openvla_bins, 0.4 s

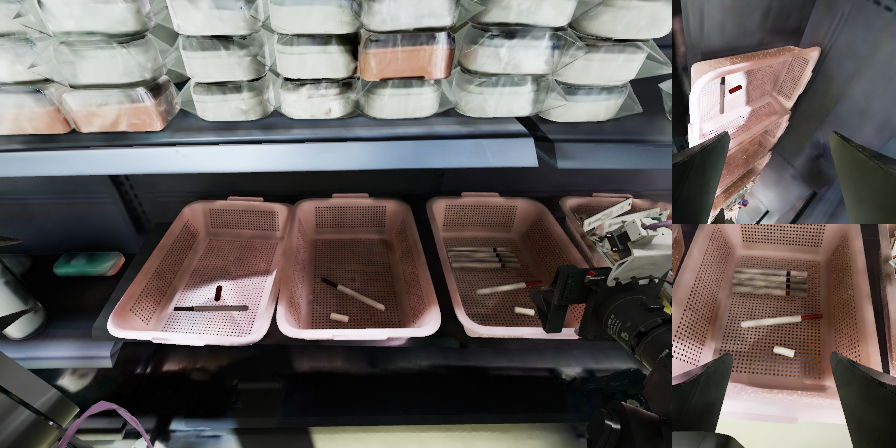R 344 102 507, -4 -40 92, 100 -6 2, 87. L -411 68 430, 0 3 100, -29 -96 3, 87. Camera 532, -1 -76 -65

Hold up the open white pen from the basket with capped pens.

119 132 138 99 127 131 255 141 135 134 124 128 160 255
